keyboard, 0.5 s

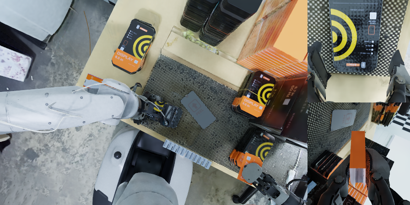R 293 542 -219, -66 48 58, -50 -85 15, 14. L -9 656 -47, 41 90 -15, -36 1 -93, 90. Camera 708, 0 100 -3, 100 0 0

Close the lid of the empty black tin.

R> x4 L> f26 w8 i2 e1 l1 z14
